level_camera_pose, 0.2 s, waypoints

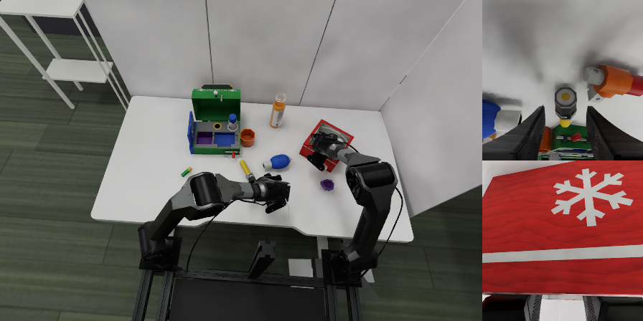R 386 897 547, 48 79 39, -67 4 75, 34. L 76 910 397, -25 83 50, -90 -1 -44, 41. Camera 961, 2 88 48, 100 -2 0
R597724387548579539433504575034 L519728349475583550410499456041

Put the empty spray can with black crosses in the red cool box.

R597724387548579539434503575000 L518731351475583550410499456036
